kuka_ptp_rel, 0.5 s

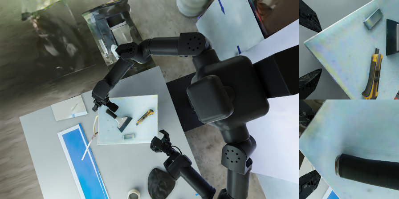R joints -61 -29 78 -54 31 -4 54, 604 -224 147, 28 2 -96, 79 57 24, 93. L joints -43 65 -77 -126 61 45 11, 319 131 161, 28 -41 -87, -83 -55 0, 93. Camera 298 -33 1345, -3 -8 -100, -94 35 0

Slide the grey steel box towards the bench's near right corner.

R: PTP_REL {A1 0.10, A2 -0.24, A3 0.25, A4 -1.57, A5 0.76, A6 0.36, A7 0.44}
R: GRIP(93.7)
L: PTP_REL {A1 1.40, A2 -0.34, A3 0.25, A4 -1.74, A5 2.34, A6 0.17, A7 4.65}
L: GRIP(93.6)
